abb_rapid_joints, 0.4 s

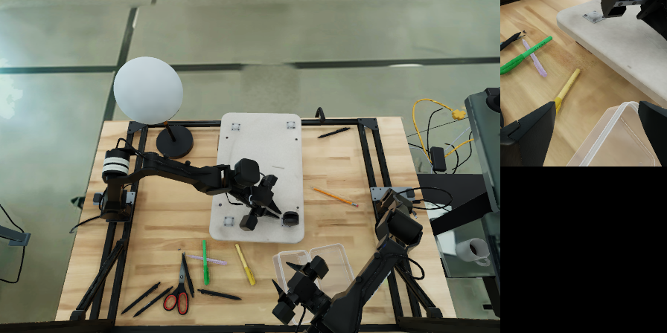R joints 50 129 107 -75 59 94, -221 -79 146, 60 61 -51, 73 -68 5, 57. L joints 4 114 69 11 25 15, -40 -72 118, -38 -78 -50, 90 -43 -2, 12. Camera -315 0 1023, 44 1 -90, -1 -100 -1
T_ROB_R: MoveAbsJ [50.0,128.7,106.8,-74.9,58.9,94.3], vmax, fine, tool0;
T_ROB_R: g_MoveTo 57.3;
T_ROB_L: MoveAbsJ [4.0,114.2,69.3,11.1,25.5,14.6], vmax, fine, tool0;
T_ROB_L: g_MoveTo 11.8;

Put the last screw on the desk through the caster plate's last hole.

T_ROB_R: g_MoveTo 57.5;
T_ROB_L: MoveAbsJ [5.8,113.0,77.6,-7.2,29.2,22.7], vmax, fine, tool0;
T_ROB_L: g_MoveTo 10.8;
